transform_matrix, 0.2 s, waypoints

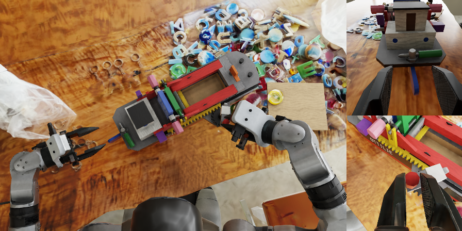R 264 -119 160, 31 67 -67, 91 -41 1, 14. L 226 187 106, 44 -87 -21, -89 -45 -2, 40. Camera 117 -2 846, 23 1 -97, 4 -100 0
right matrix: 0.274 0.910 0.311 0.264 0.617 -0.415 0.669 -0.119 0.738 0.009 -0.675 0.160; gripper: 0.014
left matrix: 0.077 -0.894 0.441 0.226 -0.193 -0.447 -0.873 0.187 0.978 -0.018 -0.207 0.106; gripper: 0.040

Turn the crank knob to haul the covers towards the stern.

right matrix: 0.273 0.909 0.316 0.266 0.619 -0.417 0.666 -0.122 0.737 0.013 -0.676 0.160; gripper: 0.000
left matrix: 0.076 -0.895 0.440 0.226 -0.192 -0.446 -0.874 0.187 0.978 -0.018 -0.206 0.106
